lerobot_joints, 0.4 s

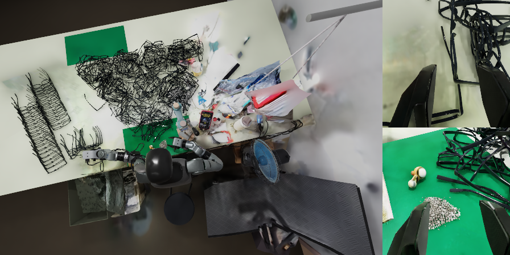R joints -4 -40 31 -37 19 18 26, 174 6 83, 34 88 -33, 92 -38 -5, 44. L joints -46 29 75 12 10 47 17, 182 544 87, 13 86 -49, 99 -12 5, 35. Camera 77 -130 1133, 16 -3 -99, -18 -98 0
{"right_j1.pos": -3.9, "right_j2.pos": -40.4, "right_j3.pos": 31.0, "right_j4.pos": -36.8, "right_j5.pos": 19.3, "right_j6.pos": 18.0, "right_j7.pos": 26.4, "right_grip.pos": 53, "left_j1.pos": -45.9, "left_j2.pos": 28.5, "left_j3.pos": 74.7, "left_j4.pos": 11.8, "left_j5.pos": 10.0, "left_j6.pos": 46.7, "left_j7.pos": 16.9, "left_grip.pos": 43}

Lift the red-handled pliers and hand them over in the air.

{"right_j1.pos": 14.4, "right_j2.pos": -44.7, "right_j3.pos": 17.6, "right_j4.pos": -45.8, "right_j5.pos": 31.3, "right_j6.pos": 21.3, "right_j7.pos": 18.8, "right_grip.pos": 54, "left_j1.pos": -45.9, "left_j2.pos": 28.5, "left_j3.pos": 74.7, "left_j4.pos": 11.8, "left_j5.pos": 10.0, "left_j6.pos": 46.7, "left_j7.pos": 16.9, "left_grip.pos": 43}
